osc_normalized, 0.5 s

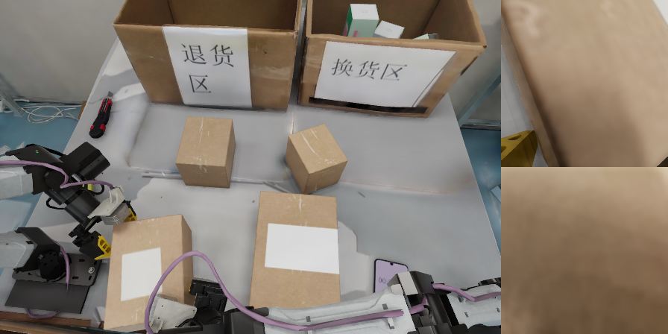R -61 131 71, 34 55 -76, 94 -17 30, 69. L 58 306 89, -41 -63 -66, -90 18 39, 68. Camera -115 -19 739, 51 7 -86, 9 -100 -3

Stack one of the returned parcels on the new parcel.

[0.037, -0.179, 0.312, 0.146, -0.012, -0.095, -0.44, 0.088, -0.245, 0.247, -0.079, 0.019, -0.079, -0.44]
